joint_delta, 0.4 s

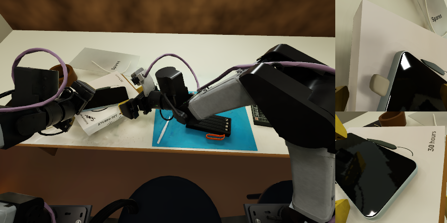R joints 45 126 66 38 -22 7, 357 127 71, 35 87 -34, 86 -45 -24, 94. L joints -9 68 29 -7 -8 -59, 314 281 90, 71 2 -71, 57 -61 55, 94. Camera -1 9 512, 56 -2 -83, -1 -100 1

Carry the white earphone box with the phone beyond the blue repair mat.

R488415471484468482500 L448527582501520488500
